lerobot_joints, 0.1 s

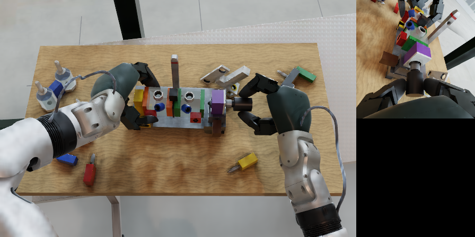R joints -19 -22 11 -2 -27 13 -5, 364 -94 162, 36 79 -49, 83 -4 56, 24, tips -26 62 123, -24 93 121, -53 37 50. L joints -93 52 -109 5 -72 19 31, 365 67 166, -3 -72 -70, 100 -4 1, 53, tips 22 49 121, 24 111 119, 49 35 46. Camera 1 3 803, 46 3 -89, 1 -100 -3
{"right_j1.pos": -18.8, "right_j2.pos": -22.4, "right_j3.pos": 11.4, "right_j4.pos": -1.7, "right_j5.pos": -26.8, "right_j6.pos": 12.6, "right_j7.pos": -5.2, "right_grip.pos": 25, "right_thumb_x.pos": -25.9, "right_thumb_y.pos": 62.0, "right_thumb_z.pos": 123.4, "right_index_x.pos": -23.8, "right_index_y.pos": 93.0, "right_index_z.pos": 120.6, "right_middle_x.pos": -52.5, "right_middle_y.pos": 37.0, "right_middle_z.pos": 50.2, "left_j1.pos": -92.6, "left_j2.pos": 52.2, "left_j3.pos": -108.9, "left_j4.pos": 5.0, "left_j5.pos": -71.9, "left_j6.pos": 19.4, "left_j7.pos": 30.8, "left_grip.pos": 56, "left_thumb_x.pos": 22.2, "left_thumb_y.pos": 49.3, "left_thumb_z.pos": 121.0, "left_index_x.pos": 24.0, "left_index_y.pos": 110.9, "left_index_z.pos": 118.5, "left_middle_x.pos": 49.1, "left_middle_y.pos": 34.7, "left_middle_z.pos": 46.5}

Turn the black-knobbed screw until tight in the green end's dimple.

{"right_j1.pos": -31.3, "right_j2.pos": -24.7, "right_j3.pos": 12.5, "right_j4.pos": -5.2, "right_j5.pos": -23.3, "right_j6.pos": 42.8, "right_j7.pos": 20.8, "right_grip.pos": 15, "right_thumb_x.pos": -26.0, "right_thumb_y.pos": 61.7, "right_thumb_z.pos": 123.4, "right_index_x.pos": -23.9, "right_index_y.pos": 93.6, "right_index_z.pos": 120.7, "right_middle_x.pos": -52.5, "right_middle_y.pos": 37.0, "right_middle_z.pos": 50.2, "left_j1.pos": -92.6, "left_j2.pos": 52.2, "left_j3.pos": -108.9, "left_j4.pos": 5.0, "left_j5.pos": -71.9, "left_j6.pos": 19.4, "left_j7.pos": 30.8, "left_grip.pos": 9, "left_thumb_x.pos": 22.2, "left_thumb_y.pos": 49.4, "left_thumb_z.pos": 120.8, "left_index_x.pos": 24.1, "left_index_y.pos": 111.3, "left_index_z.pos": 118.6, "left_middle_x.pos": 49.1, "left_middle_y.pos": 34.7, "left_middle_z.pos": 46.4}
